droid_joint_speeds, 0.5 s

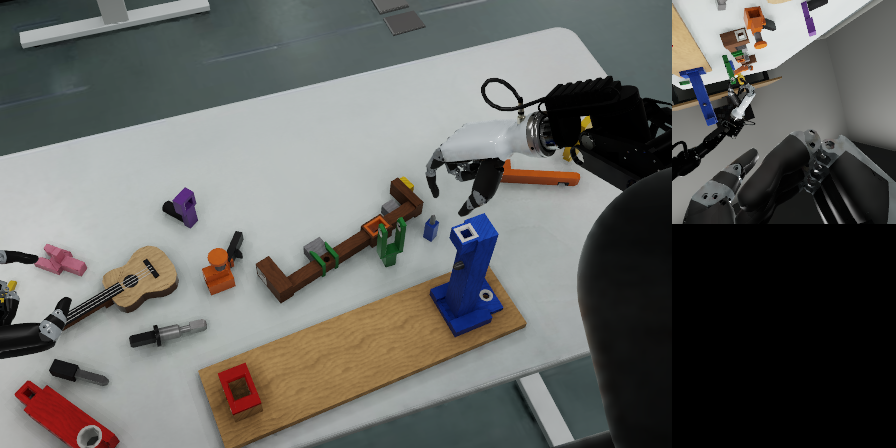R joints 71 -22 1 35 -87 17 29, 516 -130 75, -36 59 -72, 87 49 -5, 38, tips -46 120 180, -50 179 197, -52 124 145, -72 130 134, -91 136 124. L joints -37 74 -10 -97 30 33 -28, 432 362 215, 50 -85 -15, 84 45 29, 51, tips 51 104 186, 54 188 196, 55 125 144, 76 130 135, 96 133 126. Camera -14 172 858, 56 -15 -82, -26 -97 0

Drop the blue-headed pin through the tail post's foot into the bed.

[0.02, 0.05, -0.13, 0.03, -0.23, -0.33, 0.02, 0.53, 0.000, 0.000, 0.000, 0.000, 0.000, 0.000, 0.000, 0.000, 0.000, 0.000, 0.000, 0.000, 0.000, 0.000, 0.000, 0.00, 0.00, 0.00, 0.00, 0.00, 0.00, 0.00, 0.40, 0.000, 0.000, 0.000, 0.000, 0.000, 0.000, 0.000, 0.000, 0.000, 0.000, 0.000, 0.000, 0.000, 0.000, 0.000]
